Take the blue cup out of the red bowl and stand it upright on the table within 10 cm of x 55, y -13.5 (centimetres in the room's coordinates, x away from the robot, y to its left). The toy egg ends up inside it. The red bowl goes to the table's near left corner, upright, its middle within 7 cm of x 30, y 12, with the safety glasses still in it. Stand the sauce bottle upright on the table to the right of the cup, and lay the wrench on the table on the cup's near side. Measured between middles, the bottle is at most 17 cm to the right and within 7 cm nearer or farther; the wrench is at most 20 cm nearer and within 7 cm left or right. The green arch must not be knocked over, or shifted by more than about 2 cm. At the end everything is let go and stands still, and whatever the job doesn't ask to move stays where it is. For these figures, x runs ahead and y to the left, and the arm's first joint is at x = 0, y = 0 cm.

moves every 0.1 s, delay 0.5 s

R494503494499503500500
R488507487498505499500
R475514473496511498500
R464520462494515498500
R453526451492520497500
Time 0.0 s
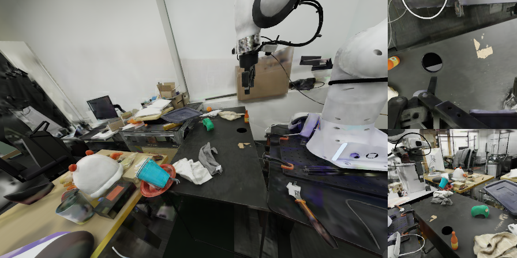C528 R560542390510599508443512419088e645445312

R445529446491523497500
R443532442490525496500
R443534440490526496500
R450536436489527495500
R456537433489528495500
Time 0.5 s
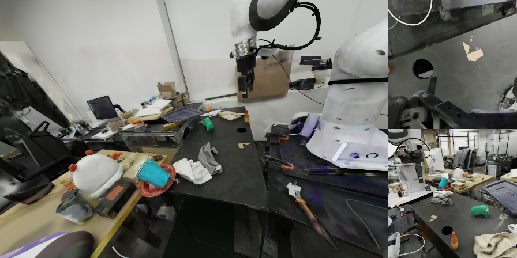C528 R555546382512599503436510424088e641443314

R468538429489528495500
R478537425490528495500
R492536423490527496500
R504536423491526496500
R519536425492525496500
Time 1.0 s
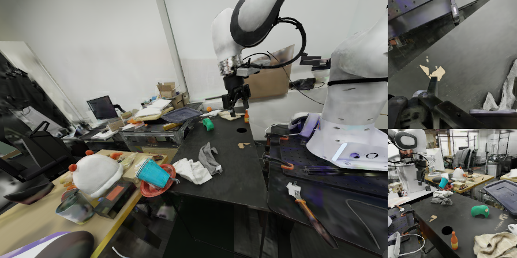C528 R537558359514598487417505445088e626438324

R528535428493524496500
R532532433495523497500
R533530438496521497500
R530526449497518498500
R526522457497516498500
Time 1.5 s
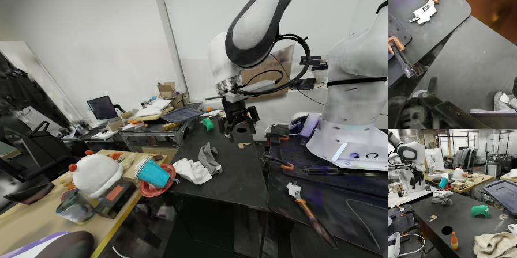C528 R530572329513594468404504473088e615436328

R519517470498513498500
R514513478499511498500
R508508488500508499500
R505505495501505499500
R503503499501504499500
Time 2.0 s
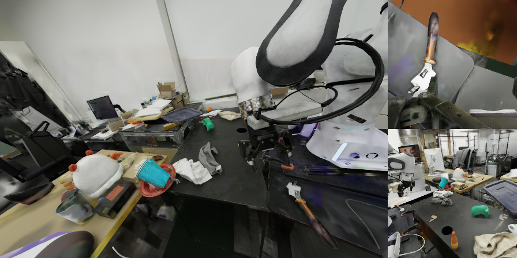C528 R541583303507590457400506496088e614436327

R502501501501503500500
R501501501501503500500
R501501501501503500500
R502501500
R502500500
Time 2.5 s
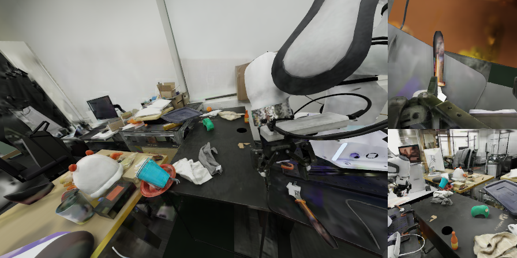C528 R545587296505589454400508504088e613436326

hold
hold
hold
hold
R506505500499500501464
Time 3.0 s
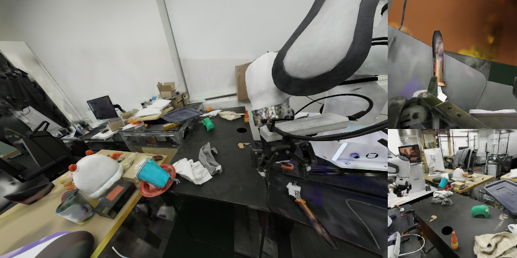C528 R545587296504589455401508507088e613436326

R512512500498499502464
R521523501497497504467
R528532501497496505476
R525531502497496504486
R526534501497495503495
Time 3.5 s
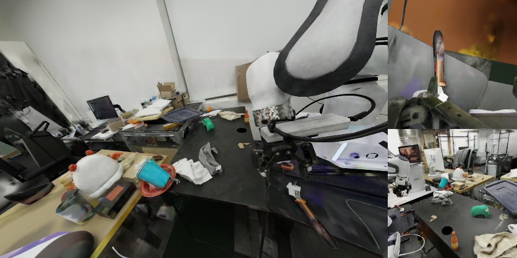C528 R545588296504589455401508508086e612436326

R524535499497495504500
R520531498497495503500
R514532493498495502500
R505529489499496501500
R497527487499497501500
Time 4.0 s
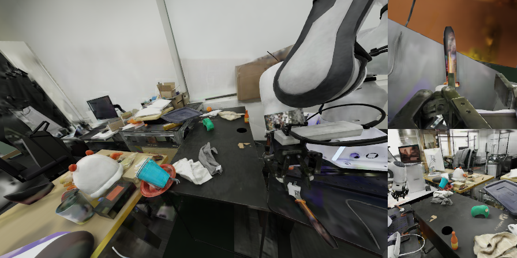C528 R552594296499588452400504509051e609436326

R494525486499497500500
R493523488499497500500
R493520490
R493517493
R493516494
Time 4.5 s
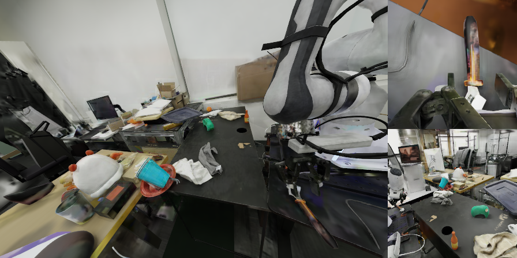C528 R561604295497586450400500507052e593439327

R492515495
R492515495
R492514496
R493512497
R493510499
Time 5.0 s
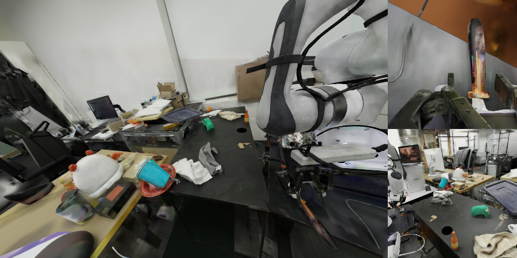C528 R561609291498586449400501506052e581443327

R493508500
R493507501
R493506501
R493506501
R494505501
